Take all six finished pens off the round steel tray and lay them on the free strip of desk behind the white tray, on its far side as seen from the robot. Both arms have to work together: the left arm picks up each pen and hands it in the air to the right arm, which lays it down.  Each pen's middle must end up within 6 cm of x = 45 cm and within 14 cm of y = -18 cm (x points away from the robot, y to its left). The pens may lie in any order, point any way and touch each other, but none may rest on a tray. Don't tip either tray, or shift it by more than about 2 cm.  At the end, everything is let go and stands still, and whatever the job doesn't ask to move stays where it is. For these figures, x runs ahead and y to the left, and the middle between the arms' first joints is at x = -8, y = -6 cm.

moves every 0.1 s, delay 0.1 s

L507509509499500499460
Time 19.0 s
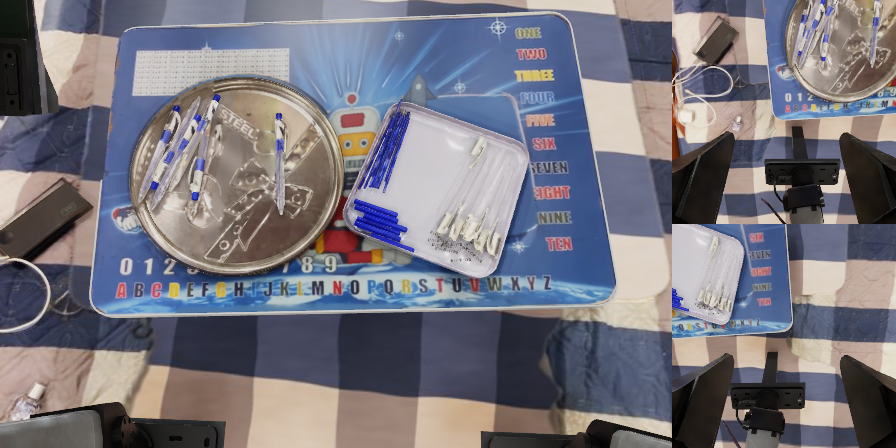C572 R581608308503587549600498498087 L433608312501588547600501498087

L515518519499499498460
L520526527499498498460
L524529531499498497479
L524528531500496497485
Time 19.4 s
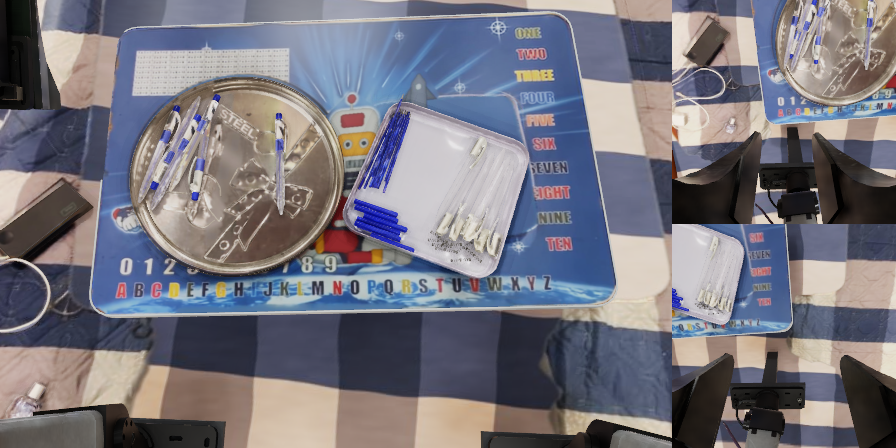C572 R581608308503587549600498498087 L438616317503590544600498496030

L525526530502496497500
L527526528502496498500
L528527526502496498500
L528528525502495498500
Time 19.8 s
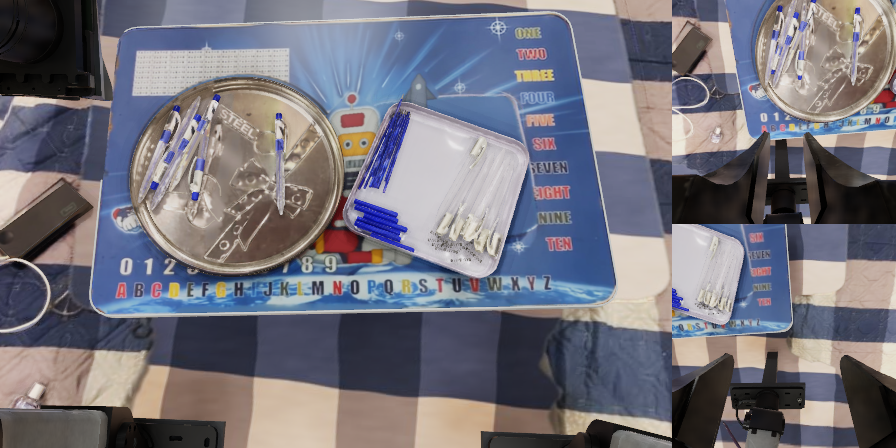C572 R581608308503587549600498498087 L447625324505590542600496497027

L529529522501495498500
L530529521501495498500
L531530519502495497500
L531531516502495497500
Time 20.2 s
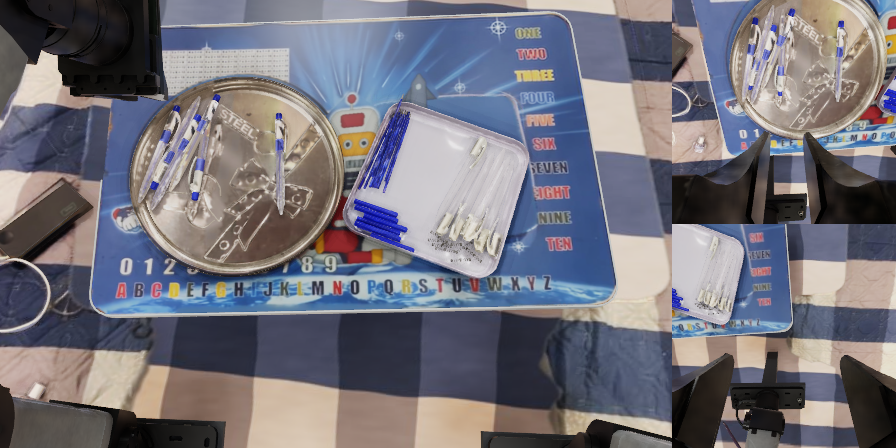C572 R581608308503587549600498498087 L457635329506591541600494499027

L531531514502495497500
L532530514502496498500
L532531511502496498500
L532532509501496498500
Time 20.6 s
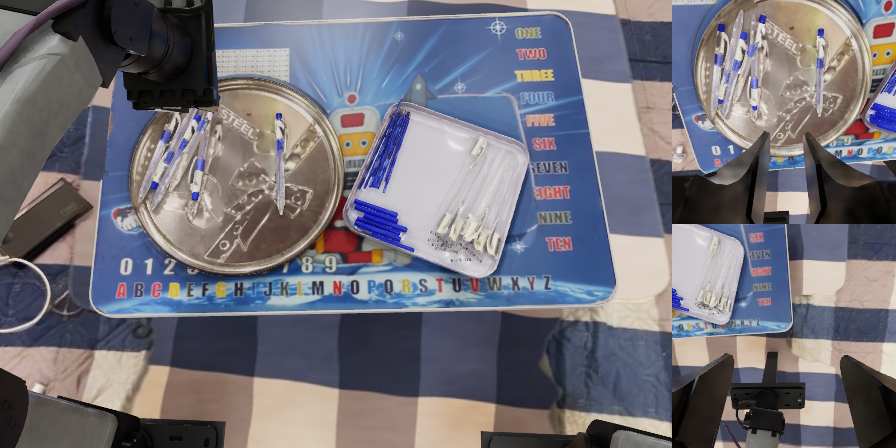C572 R581608308503587549600498498087 L465645331507591541600492500027

L532532507501495498500
L529534506501495499500
L526537504500495500500
L522536504499495500500
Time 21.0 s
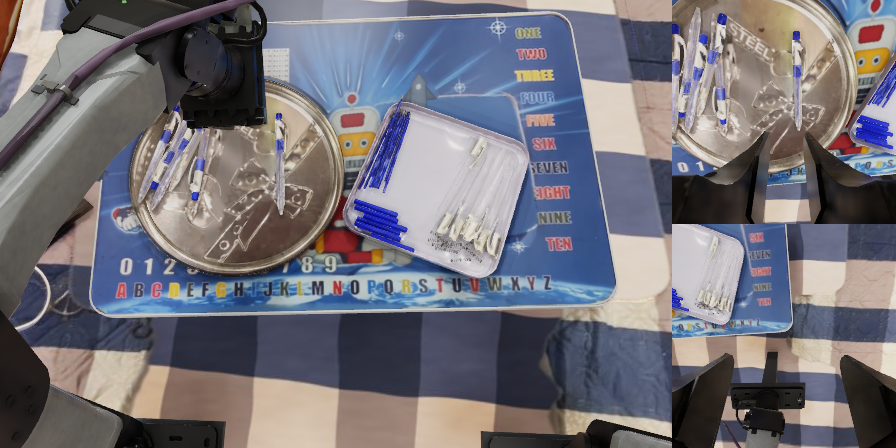C572 R581608308503587549600498498087 L476657331507592539600491502027

L516526505500495500500
L510523505500496501500
L505520504500497502500
L503522503499497503500
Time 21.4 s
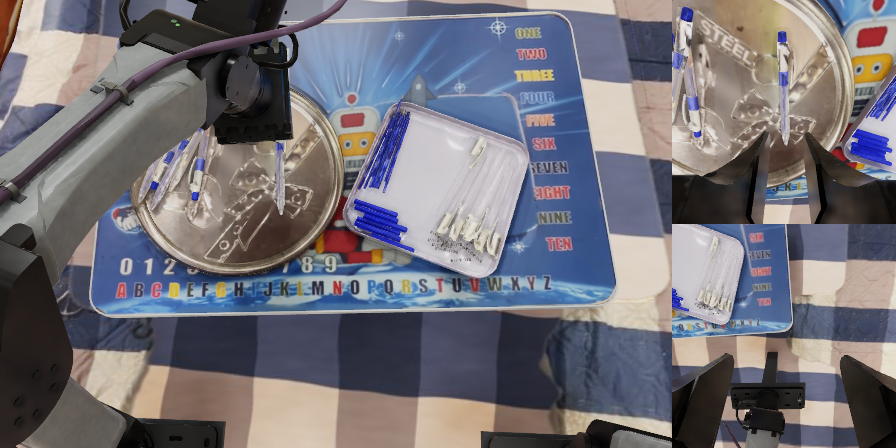C572 R581608308503587549600498498087 L480665331506592538600492504027

L502522501498498503500
L502519500497498503500
L502516500498498503500
L502514500498498503500
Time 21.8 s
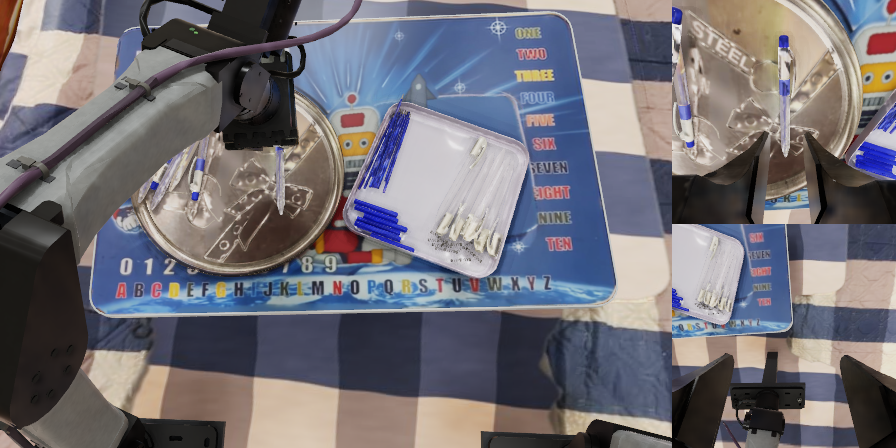C572 R581608308503587549600498498087 L480670332504593536600494506027

L502513499
L502513499
L501513499498499502500
L501511499498499502500
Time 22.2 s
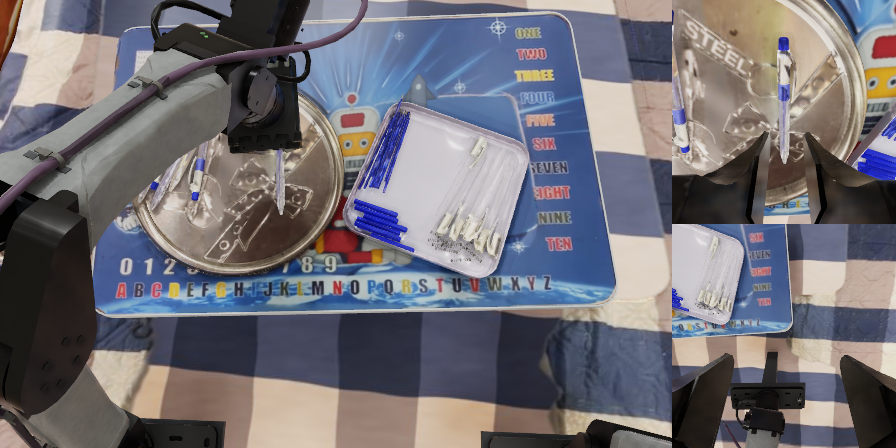C572 R581608308503587549600498498087 L481672332503594535600495507027

L501508498
L501505499
L501504499
L501504499
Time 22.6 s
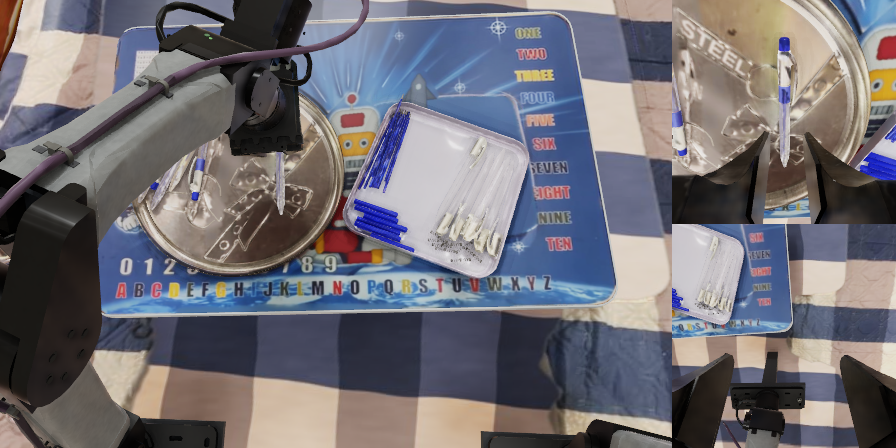C572 R581608308503587549600498498087 L481674332502594534600495507027

L501503499
L501504499
L501504499
L500504499
L501504499
L501504499
L501504499
L500504499
L501504499
L500503499
L500503499
L500502499
L500502499
L500502499
L500502499
L500502499
L500502499
L500502499
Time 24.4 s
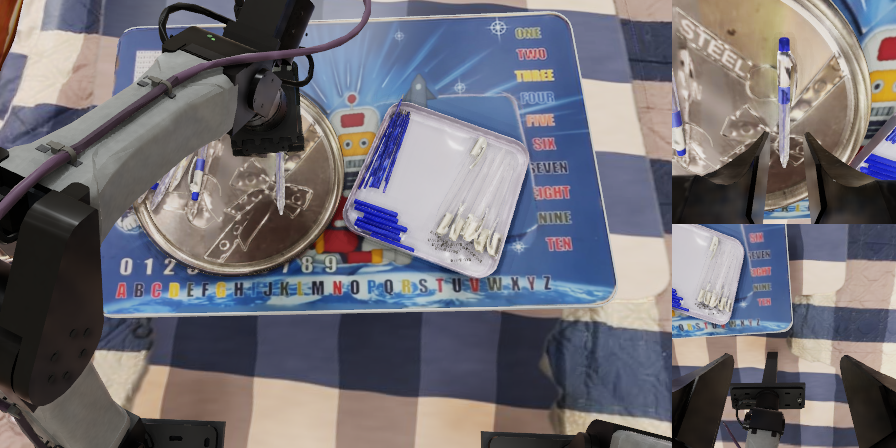C572 R581608308503587549600498498087 L481674332501594534600496507027

hold
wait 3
L501502501
L501505503
L502506504500500499500
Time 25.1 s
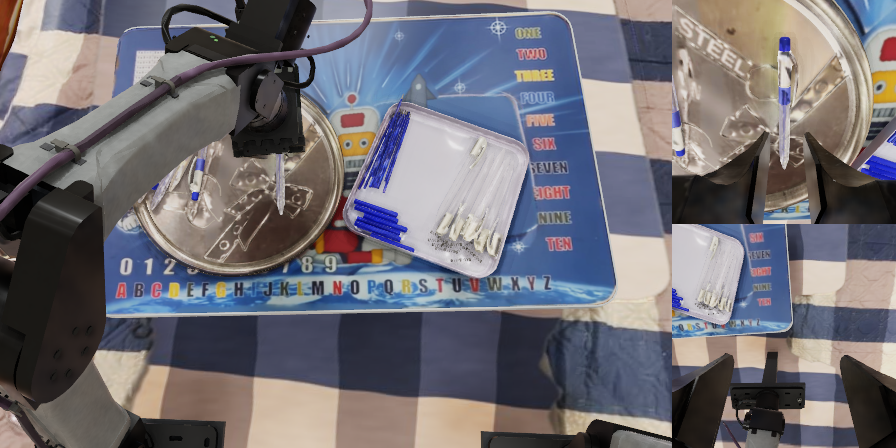C572 R581608308503587549600498498087 L481675331501594533600497507027

L502506504500500499500
L502505504500500499500
L501505503
L501506502499500499500
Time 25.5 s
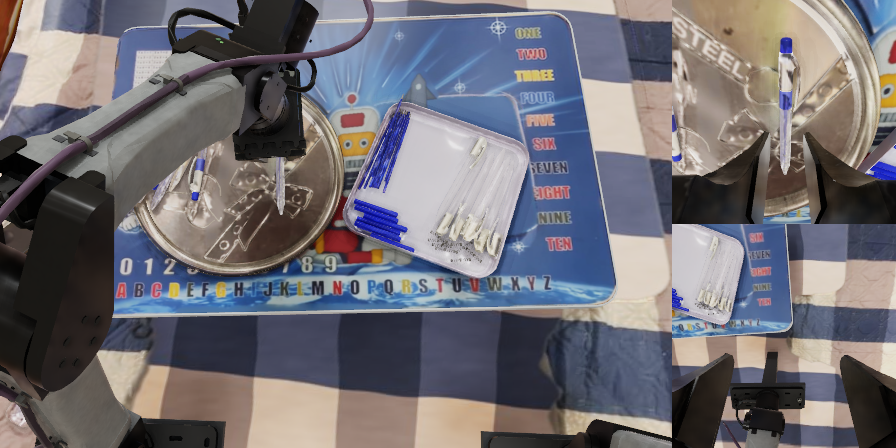C572 R581608308503587549600498498087 L481678331500595531600498508027

L501506502499500499500
L500507501498500500500
L500507501
L500506501498500499500
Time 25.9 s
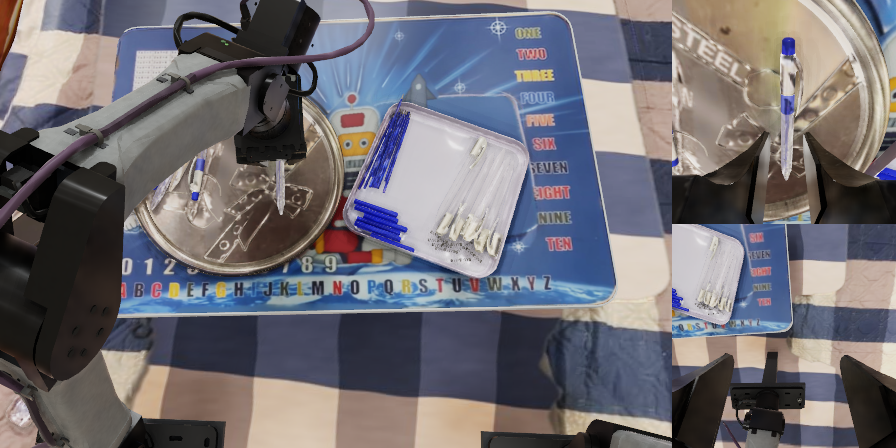C572 R581608308503587549600498498087 L480681330499596529600499508027

L500505501
L500506501498500499500
L500507501
L500507501498500500500
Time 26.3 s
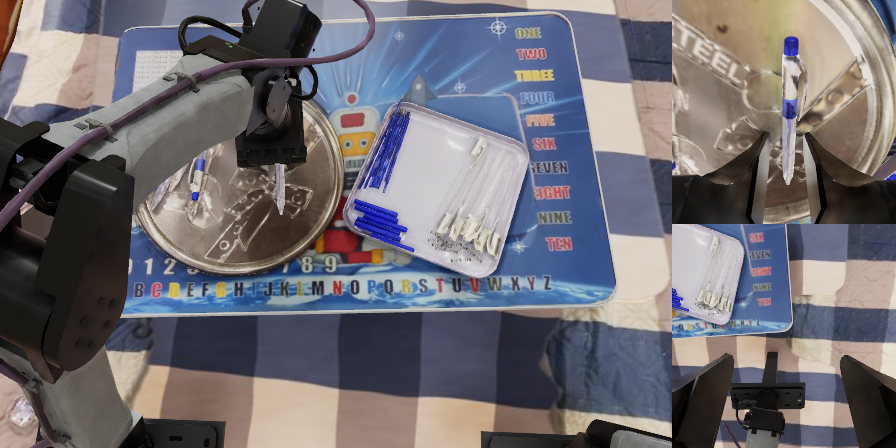C572 R581608308503587549600498498087 L480683330498596527600500508027

L500507501
L500508500498500500500
L500500500500500500500
hold
L500499500
L500499500
L500498499
L500498499
R488507506500500501486 L500499499500500500473
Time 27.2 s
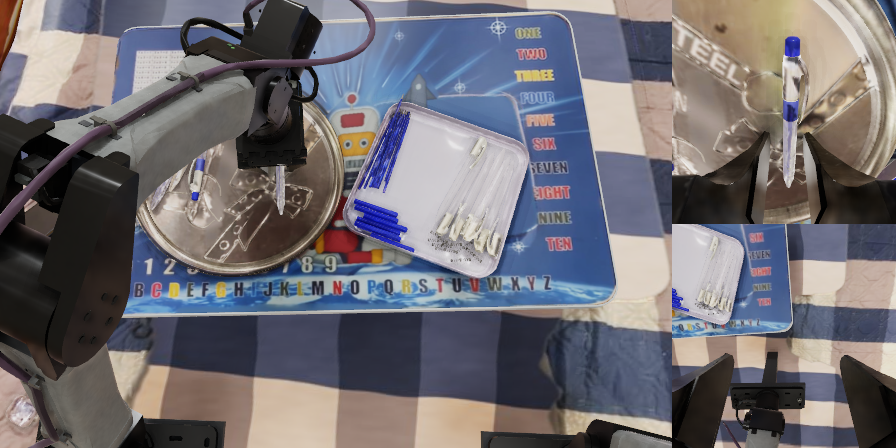C572 R581608308503587549600498498087 L480683330498596527600500508027

R476513512500499502486 L500501499500500500473
R467518518500500503491 L499503499500500500487
R475511516 L499504499500500500491
R477510518503502505500 L499503499500500500491
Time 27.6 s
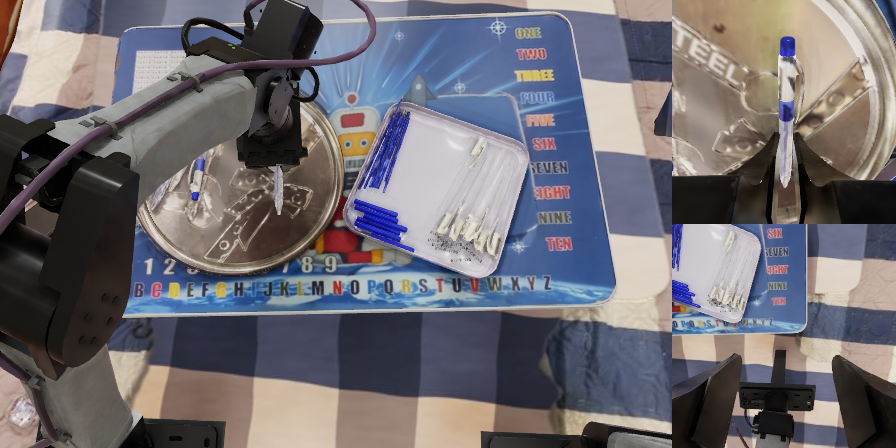C572 R572614311497589546600502502074 L480683330498596527600500508010

R476512520502502508500 L499503499500500500491
R468517522501499512500 L499503499
R472514520500499511500 L499503499
R468515521500498514500 L499503499
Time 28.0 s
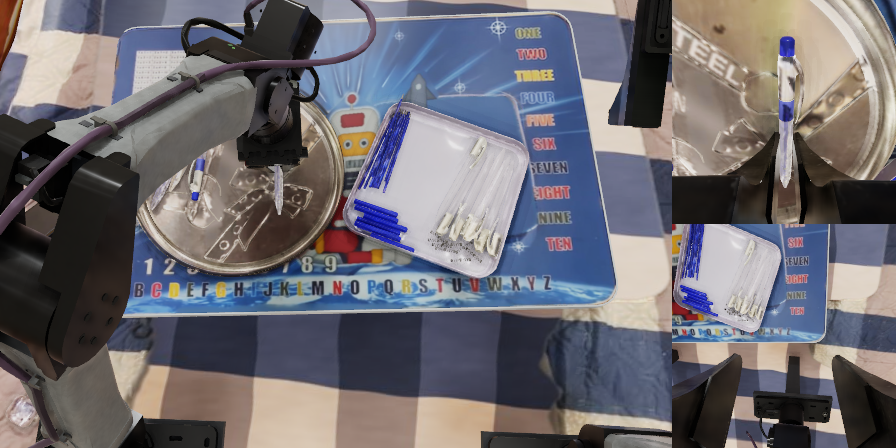C572 R565618315492589545600508501074 L480683330498596527600500508010

R463515522500497516500 L499503499
R457518523500496518500 L499503499
R464514519500496515500 L499503499
R463514520500496515500 L499495499
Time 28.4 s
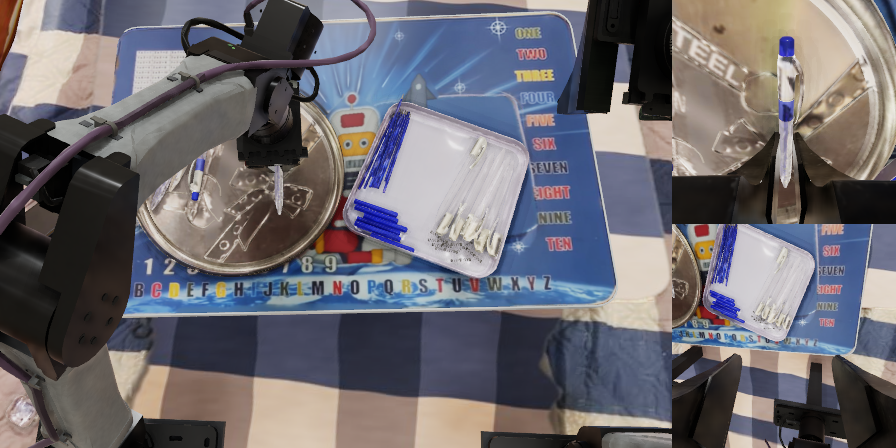C572 R556624320480588543598521504074 L480683330498596527600500508010

R461513521500496517500 L499487499500500499491
R455517522500495519500 L499479499500500498491
R463514518499496516500 L499478499
R462513518500496516500 L500471500501499493491
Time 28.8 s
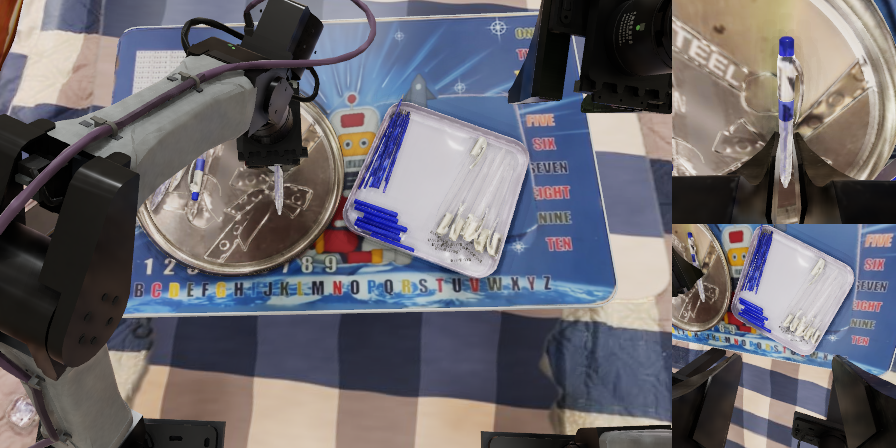C572 R546630325467585540594533506074 L480683330498596527600500508010

R460512521500495517500 L501464500502498489491
R455516522500494519500 L503458501502498484491
R462513518499495516500 L502460501503497486491
R462513517499496516500 L502463501502497485491
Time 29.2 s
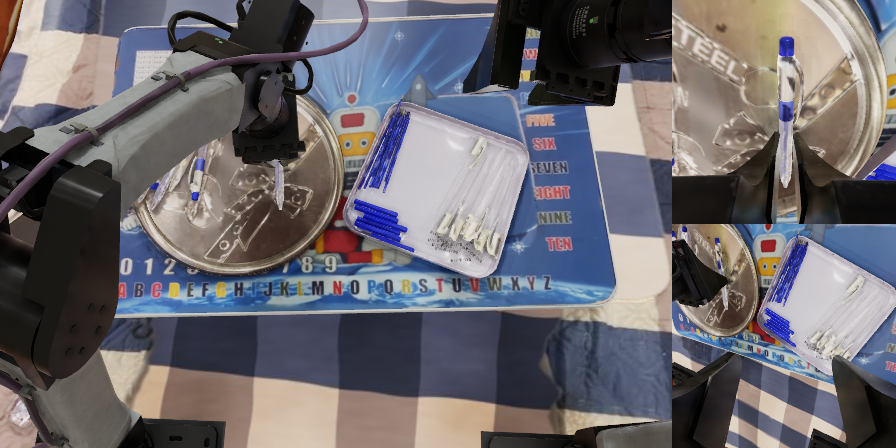C572 R536635330455581538589545509074 L481678331505595530599492509010

R460511518500495518500 L505465500501498484491
R454514520500494519500 L506464500501498482491
R462512516499495516500 L505467499501498485491
R461512516499495517500 L507465502502498484491
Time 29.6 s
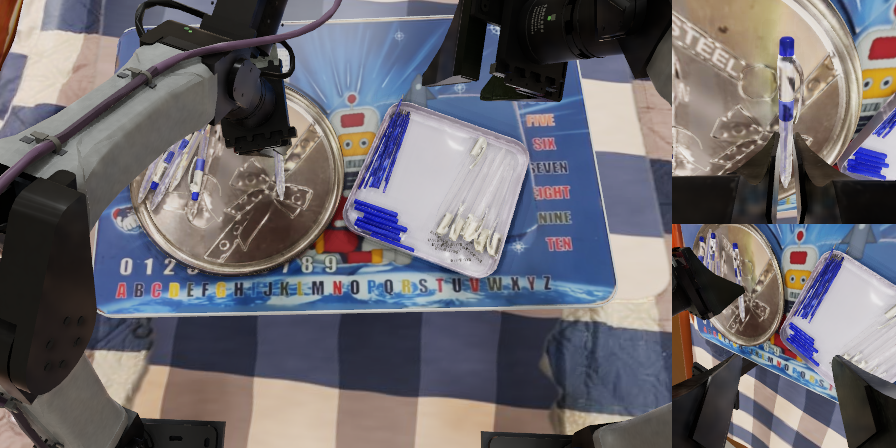C572 R526641335444575535582556511074 L481673332515594530597481512010

R460511517499495518500 L510465505502498483491
R455515519499494520500 L512464508503498481491
R463513514499494517500 L510464509504498483491
R463515512499495513500 L514463514506498482491
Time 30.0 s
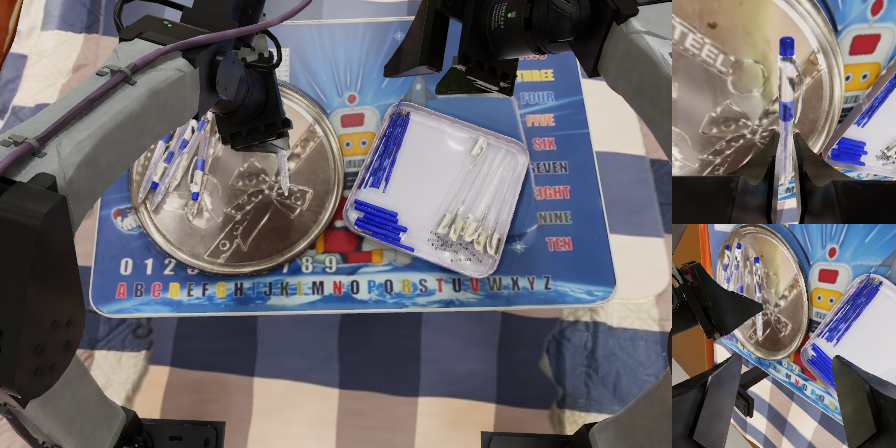C572 R516647340434568532574567512074 L483671332524593528595471515010

R462514513500496510500 L517461520508498481491
R457518514501497509500 L519459524509498479491
R464515511500497508500 L516461523509498482491
R477507508501498506500 L519461529510497479491
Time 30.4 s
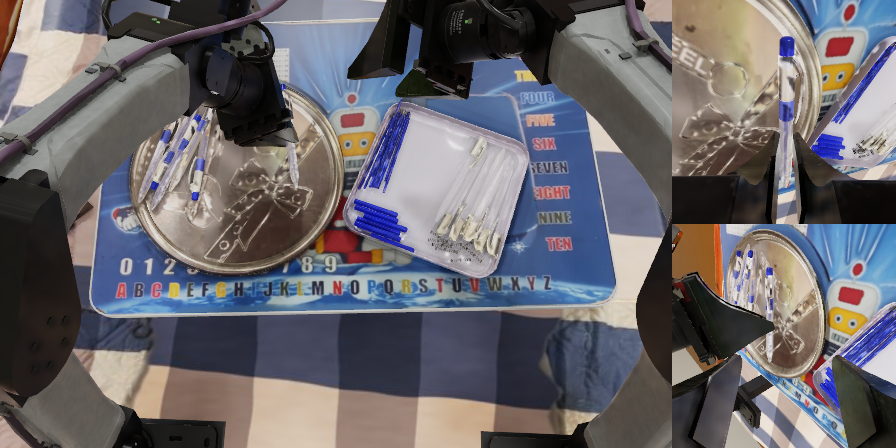C572 R506653343429564530569571513074 L486669335534589530590460518010

R489499505501499505500 L523462533510497475491
R493496503501499504500 L525462536510497473491
R494498502500499504500 L524466536509497474491
R495498501500498504500 L522471532507498476491
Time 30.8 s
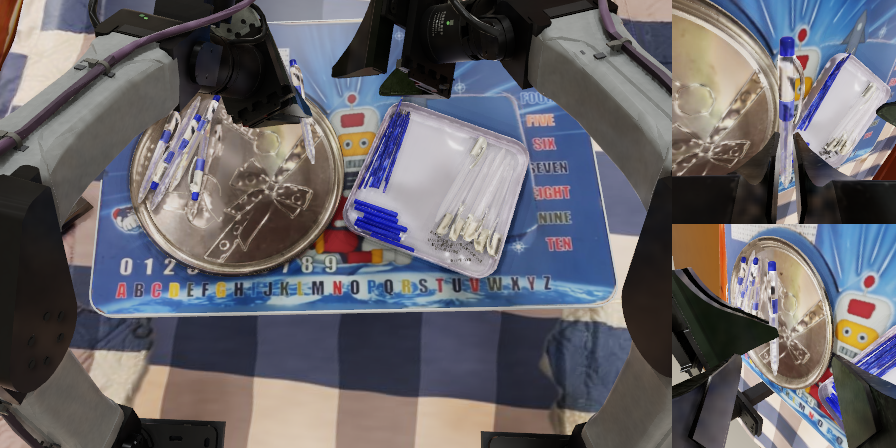C572 R504653344428563531569572514074 L491664341547580537580444520010

R495499500500498503500 L517474525506499482491
R495499500500498503500 L514473522506500484491
R495499500499498503500 L513472521507500485491
R495499500500498503500 L512473522507500485491
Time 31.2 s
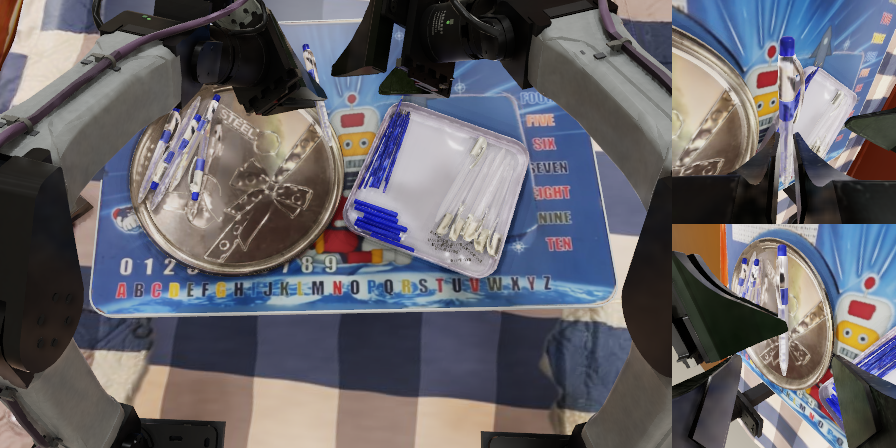C572 R504653344428562531568572514074 L495663345555574539573435521010

R495499500500498503500 L510475521507500486491
R495499500500498503500 L509477520506500487491
R495499500499498503500 L509477519506500487491
R495499500499498503500 L508477517506500488491
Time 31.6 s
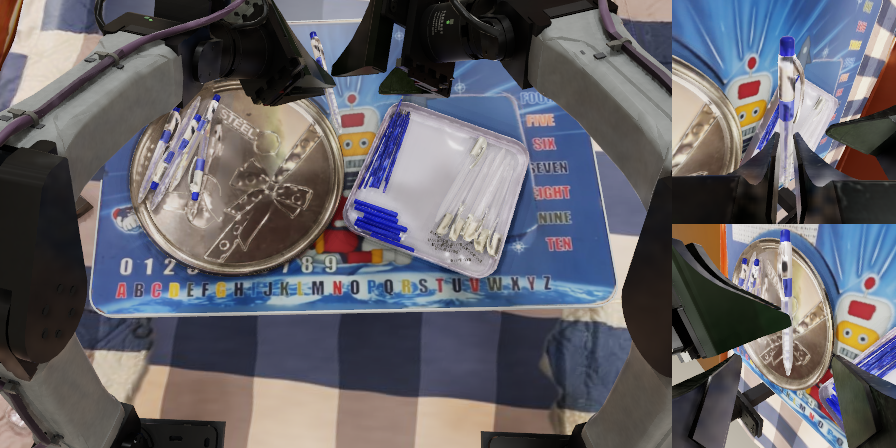C572 R504653344428562531568572514074 L497662348560569541567429521010

R496500500499498503500 L506478515506501490491
R496500500500498503500 L504479512505501492491
R496500500500499503500 L502482510505502493491
R496500500 L501483509504502494491
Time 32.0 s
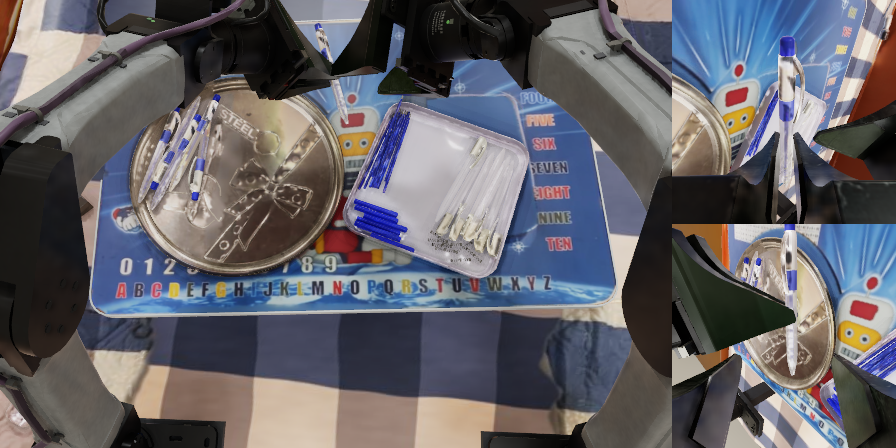C572 R504652344428562531568572515074 L498660350562566543564426521010

R497501499 L501483509504502494491
R497501499 L501483509504502495491
R497501498 L501483508504502495491
R497501498 L501483509505502495491
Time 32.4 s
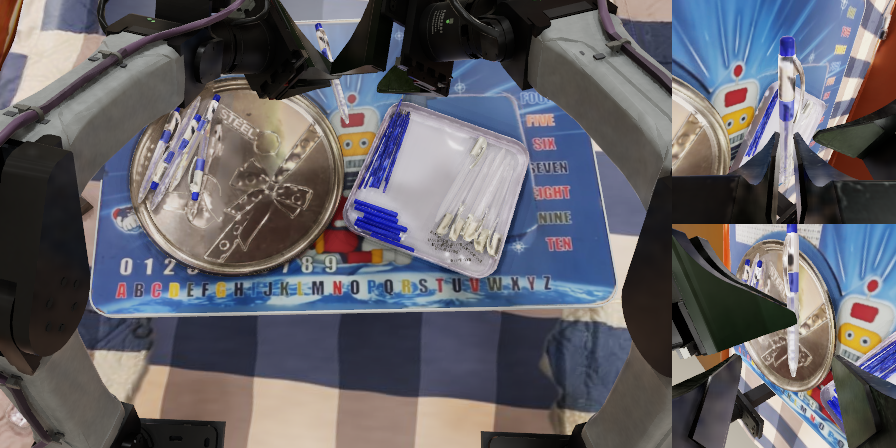C572 R504652344427561531567573514074 L498661350562566543564426521010

R497501498 L501482509505502495491
R497500498 L501482509505502495491
R497500499 L501482508505502495491
R497501499 L501483508505502495491
R498501499 L501483508505502495491
R498501499 L501483508504502495491
R498501499 L501483508504502495491
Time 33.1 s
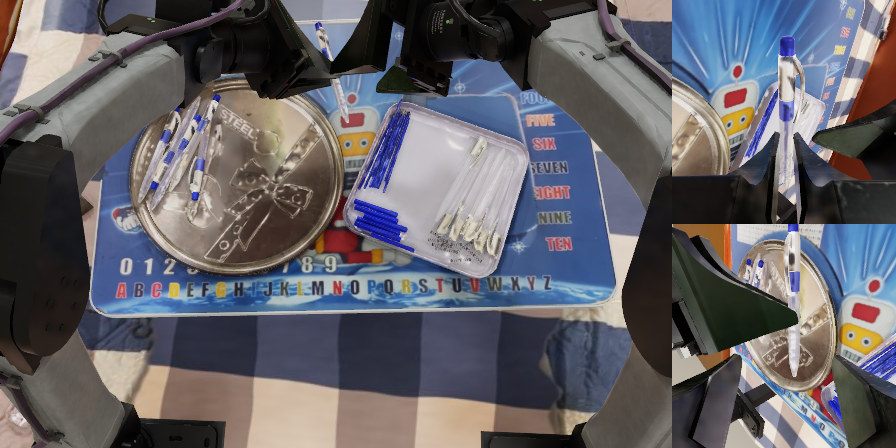C572 R504652344427561531567573515074 L498661350562565543564426521010

R498501499 L500483508504502495491
R498501499 L501483508504502495491
R498501499 L501483508504502495491
R498501499 L501483508504502495491
R498501499 L501483508504502495491
R499502499 L501483508504502495491
R499502499 L501484508504501496491
R500502500 L501487506504501497491
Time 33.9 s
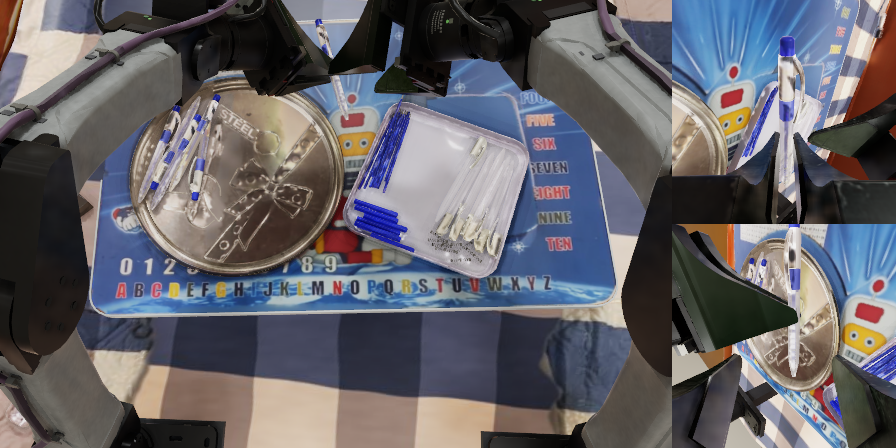C572 R503652344426560530566574515074 L498658351564563544562424519010

R500502500 L501492503502501498491
R500502500 L501495501
R500502500 L500495502
L500496502
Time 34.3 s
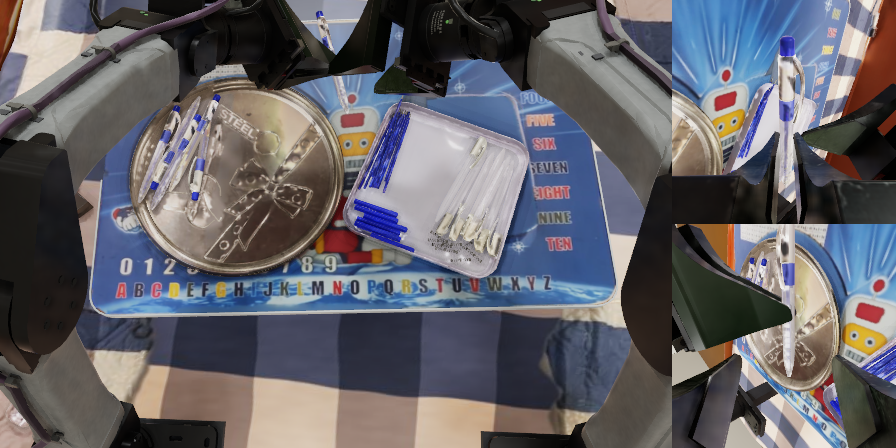C572 R503652344426560530566574515074 L499657352565562544561423518010

L500496502
L500496502
L500496502
R495505498499500499495 L500497502
R491509498499500499495 L500497501
R489511497500500499490 L500497501
R489511497500500499490 L500497501
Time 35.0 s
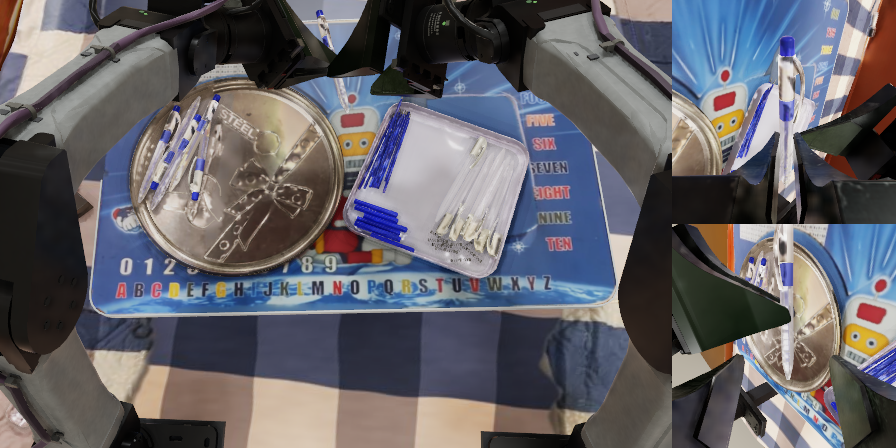C572 R501654343425560529565574515067 L499657352565562544561423518010

R491510498500500499490 L500497501
R493507501501501499490 L500497501
R494507502502502499490 L500497501
R494508501501502498490 L500497502
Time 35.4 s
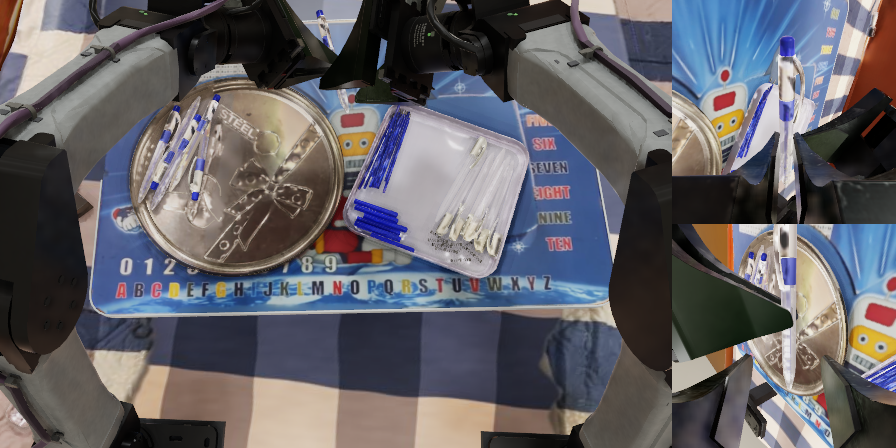C572 R499656342425560528565575515052 L499657352565562544561423518010

R494507501501502498490 L500497502
R496505503502502498490 L500497501
R499504504502502498490
R501504504501502497490
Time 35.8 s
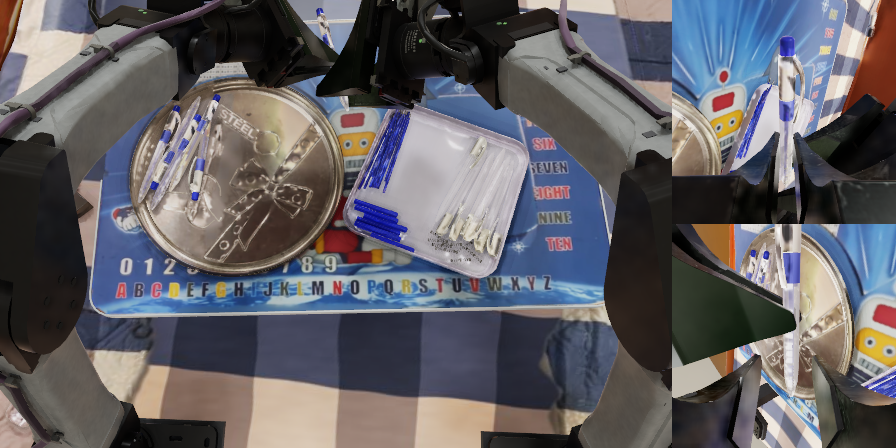C572 R497657341424559527564575515038 L499657352566561544561423518010

R502504504501502497490
R502503504501502497490
R502502504501502497490
R502502504501502497490
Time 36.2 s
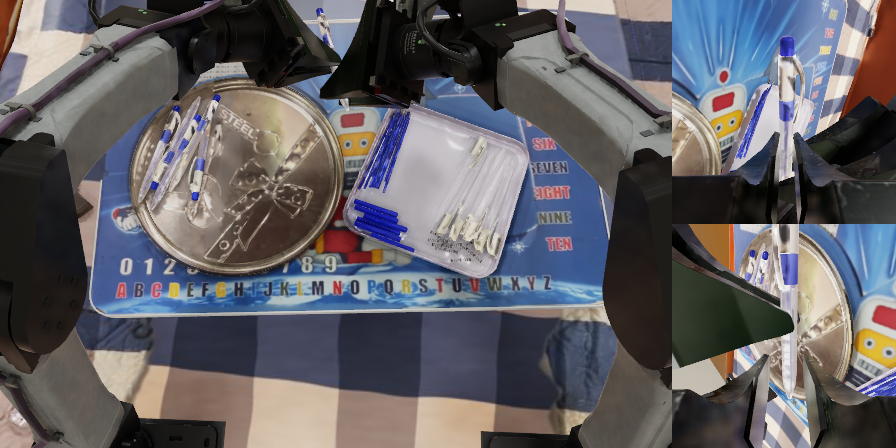C572 R497658341424559527564575515024 L499657352566561544561423518010

R502502504501502497490
R502502504502502497490
R502501504502502497492
R501500503501502498493
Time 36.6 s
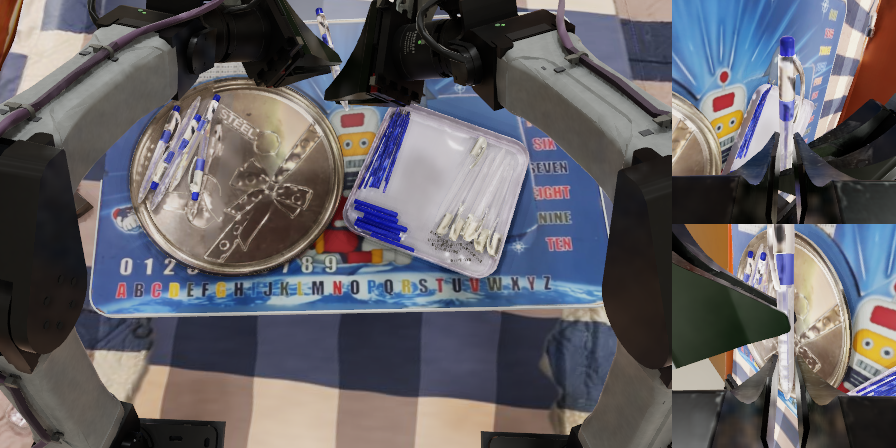C572 R497658342425560528565575515011 L498657352566561544561422518010

R501500502501502498495
R501500502501502498495
R501500502501501498495
R501500502501501498505
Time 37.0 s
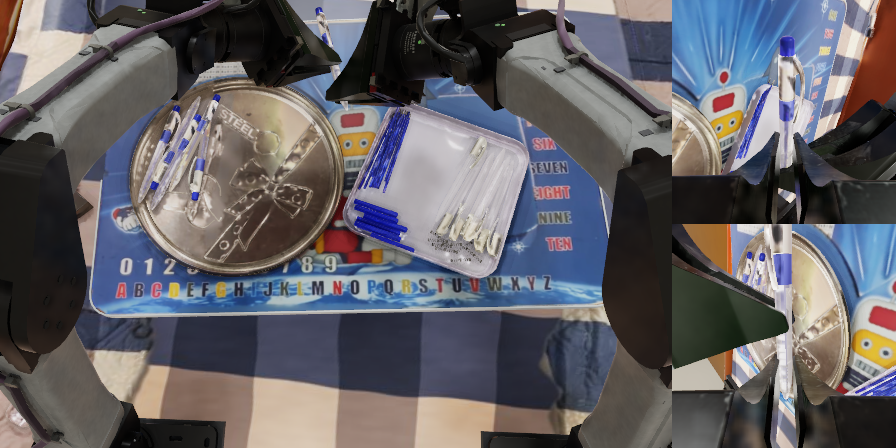C572 R497658342425560528565575515010 L498657352566561544561422518010

R501500502
R501500502
R501500502
R501500502
R501500502
R501499502
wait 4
L500500500500500500521
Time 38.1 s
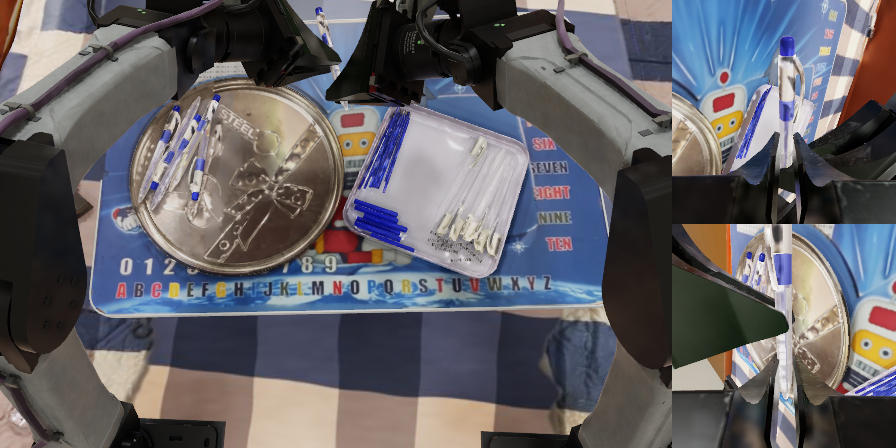C572 R497658342425560528565575515010 L498657352565561544561423518010

L500500500500500500521
L500499500500500500517
R499497499
R499496499
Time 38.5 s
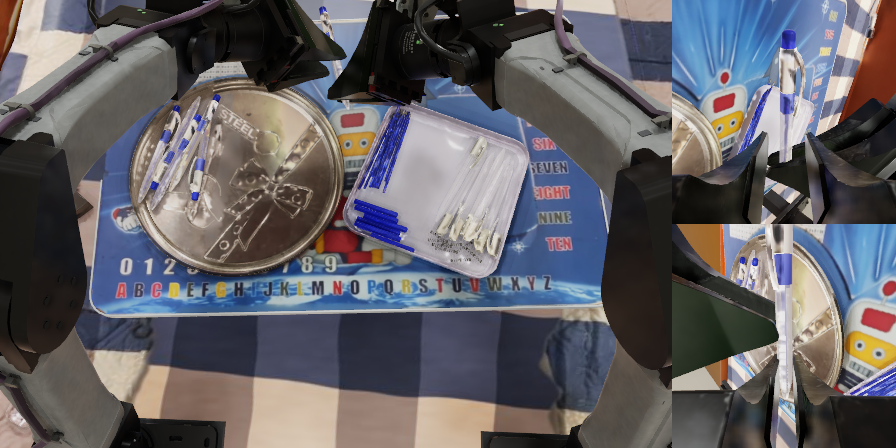C572 R498659343427562530567573514010 L498657352565561544561423518030

R498497498
R507499504502496498500 L487494495502501504500
R515501511505492495500 L474488491504503507500
R517502513505491494500 L470487489505503508500
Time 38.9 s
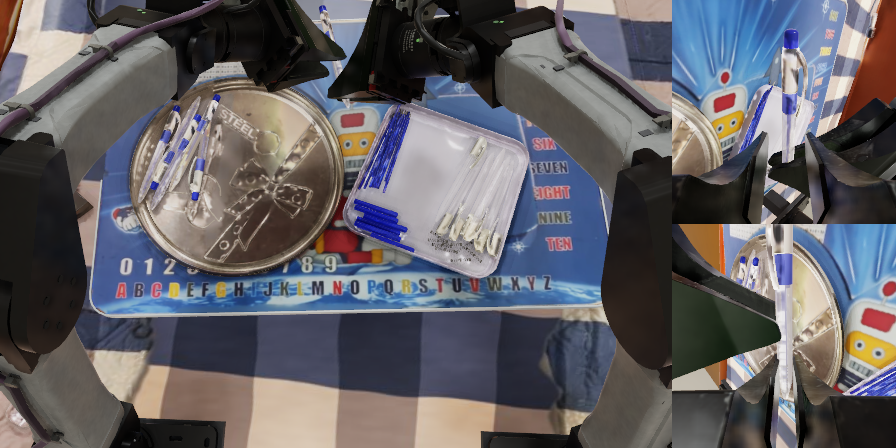C572 R498658344427562529568571518010 L497656352565562544562423517030

R521508512506488491500 L467491493507505513500
R526513510506486487500 L470501496508507518500
R528514510507484485500 L472513498508509523500
R530514510508482483500 L471518501508509526500
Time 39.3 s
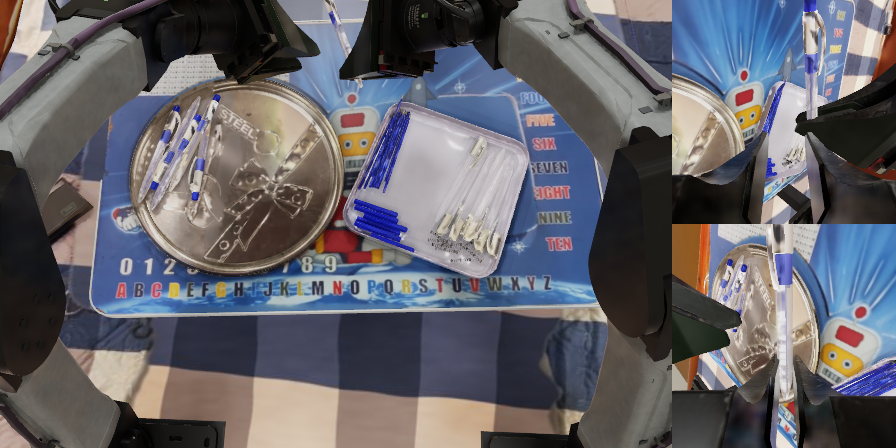C572 R502658350431567528572561533010 L490653351560565546571430506030

R531515508508482482500 L468520503508509527500
R533516508508481482500 L467522504507510527500
R533517507507481481500 L466525503505510528500
R533518508507481481500 L464528502503511528500
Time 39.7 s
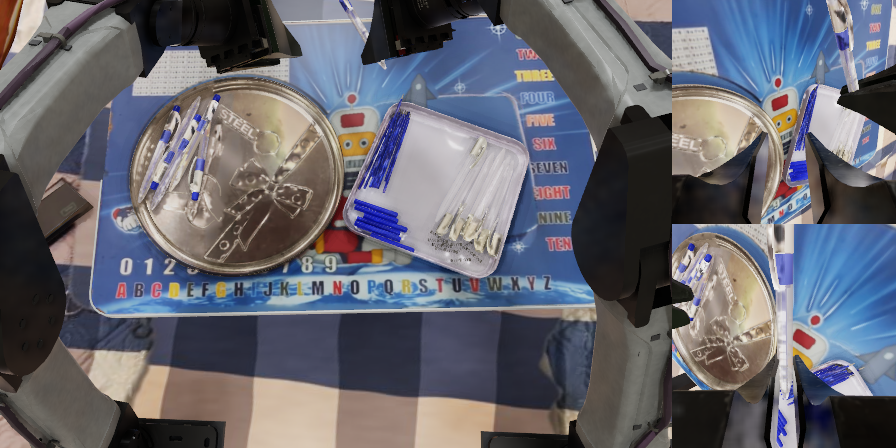C572 R509659356439575526574543552010 L483653353550571549584447491030

R533520508507482481500 L463531501501511529500
R532521508507482481500 L462532500500512529500
R530525508507482481500 L461531498498512529500
R528528509507482482500 L461529497498513529500
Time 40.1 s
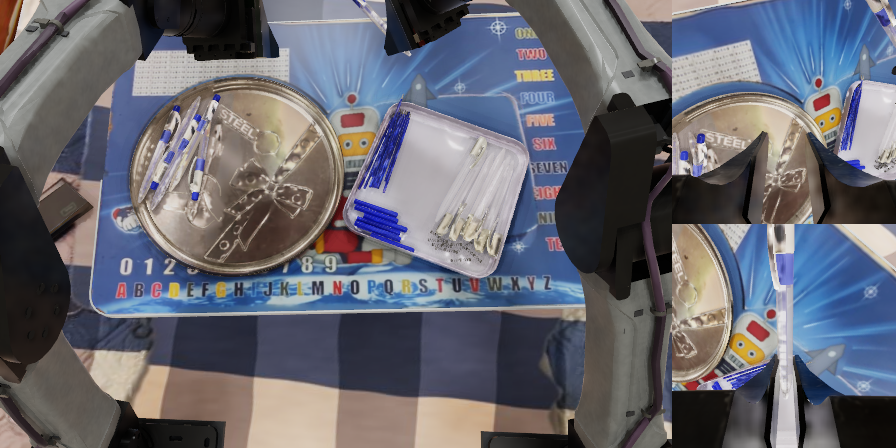C572 R516662361449582525569522569010 L476656355538578549592469477030

R524532508507482482500 L460530496496513529500
R520534507508482482500 L459533494494513529500
R513534505506486486500 L464536491491510524500
R508532504503491491500 L469537488489507520500
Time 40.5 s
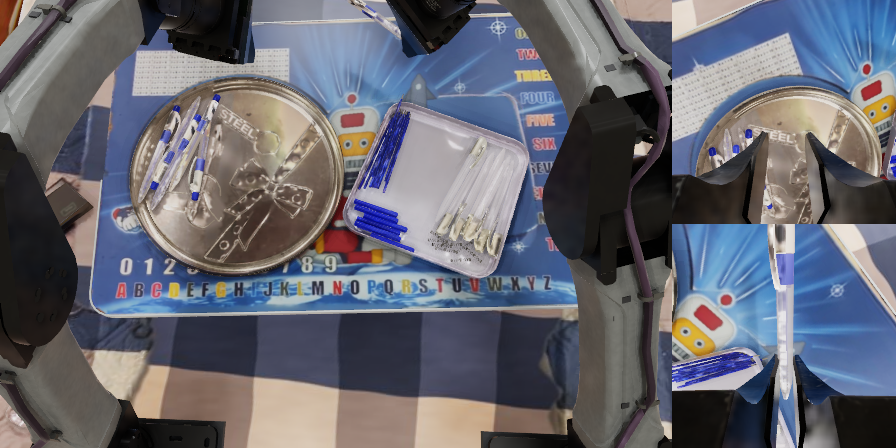C572 R522669364459588526560504580010 L469660356526585546593490465030

R503533503501494495500 L474534487489505516500
R499533502500496498500 L478530488490503513500
R497531500499497499500 L480526489490502511500
R497527501 L482524491491501509500
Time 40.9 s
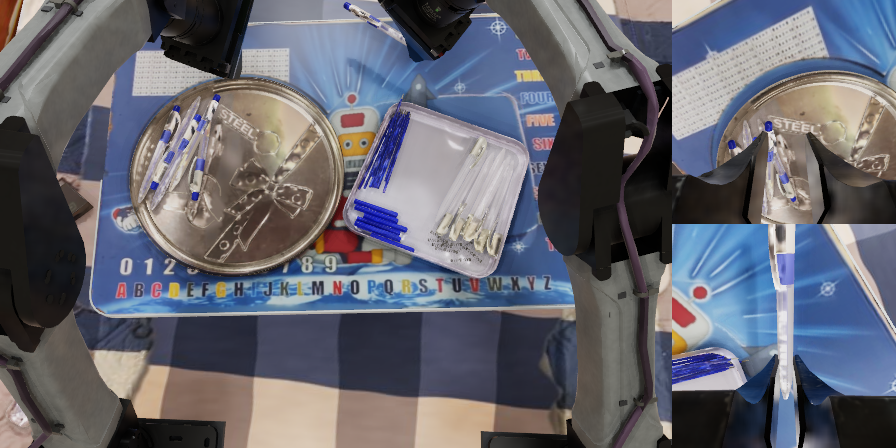C572 R523675365462589526557501582010 L465665354520589541592497461030

R497524502 L483524491491501509500
R497524501 L483524490491500508500
R497524500 L484524489491500508500
R497523499 L484523489491500508500
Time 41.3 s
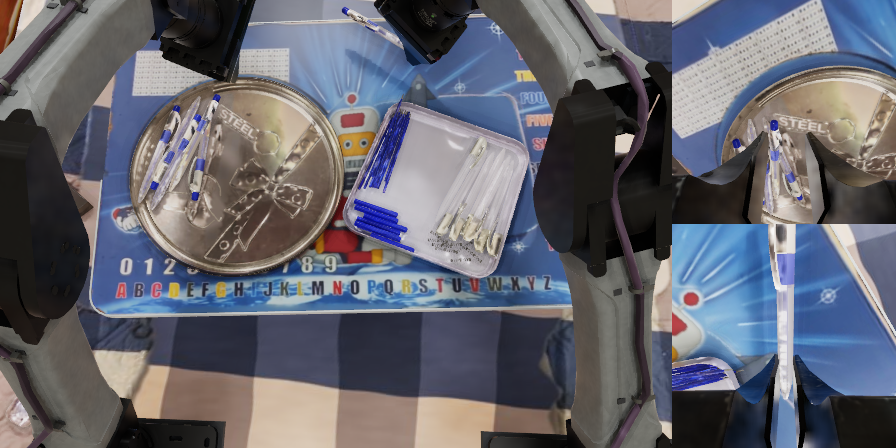C572 R523678367462589526557500582010 L464667354518590539592499460030

R498521497 L485521490492500507500
R498519497 L486519490492500506500
R498517497 L487518491493500506500
R498516497 L487518491493500506500
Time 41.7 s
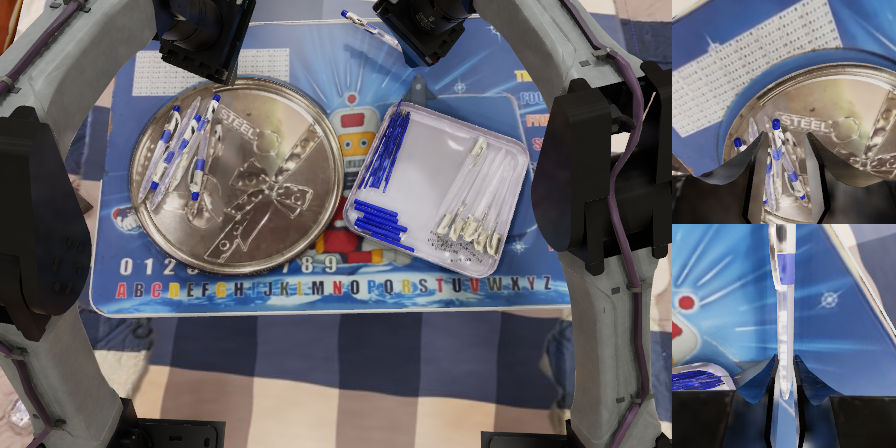C572 R522679367462589526556500583010 L463667354517591538592500460030

R499516497 L487518491493499506500
R499516497 L487517491493499506500
R499516496 L488518491493499505500
R499516496 L488518491493499505500
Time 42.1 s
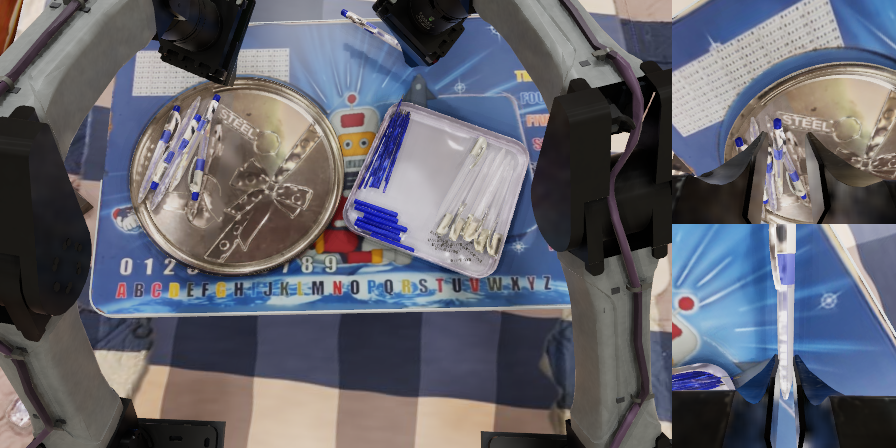C572 R522679367462589526556499583010 L463667354517591538591500460030

R499516496 L488517491493499505500
R499515496 L488517491493499505500
R499515496 L488517491493499505500
R499513497 L488518491493499505500
R498511498 L488517491493499505500
R498510498 L490516492493500505500
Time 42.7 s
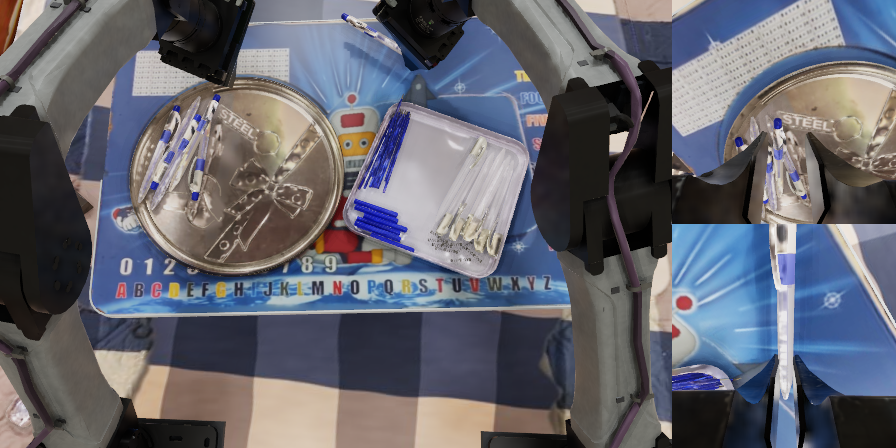C572 R522680367462589526556500583010 L463669353516592537592500460030

R498510498 L491513493495500504500
R498510498 L492511494495500504500
R498510498 L492511494495500503500
R498510498 L492511493495500503500
R498510498 L492511494496500503500
R498509498 L492511494496500503500
